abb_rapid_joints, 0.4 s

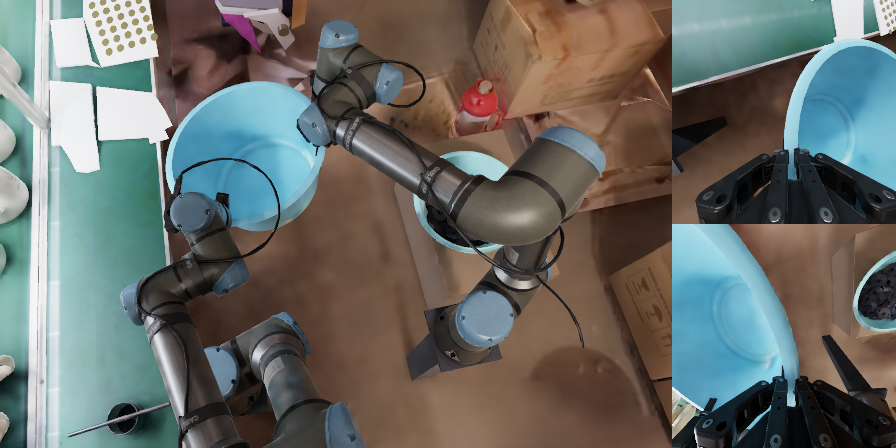R joints -55 -102 -89 -85 109 47, 473 -24 949, -26 19 -95, -24 -96 -13, 9. L joints -72 -54 -138 -60 83 -53, 347 237 911, 34 -2 -94, 88 -35 32, 9. Camera -154 67 2011, 37 -8 -92, -20 -98 0
T_ROB_R: MoveAbsJ [-54.8,-102.2,-89.3,-84.7,109.3,46.9], vmax, fine, tool0;
T_ROB_R: g_MoveTo 9.2;
T_ROB_L: MoveAbsJ [-72.5,-54.4,-138.4,-59.9,82.6,-52.6], vmax, fine, tool0;
T_ROB_L: g_MoveTo 8.8;

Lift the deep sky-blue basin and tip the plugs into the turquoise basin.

T_ROB_R: MoveAbsJ [-47.4,-108.5,-85.7,-74.8,115.1,52.1], vmax, fine, tool0;
T_ROB_R: g_MoveTo 0.2;
T_ROB_L: MoveAbsJ [-50.2,-49.3,-137.4,-64.1,82.8,-32.1], vmax, fine, tool0;
T_ROB_L: g_MoveTo 0.4;
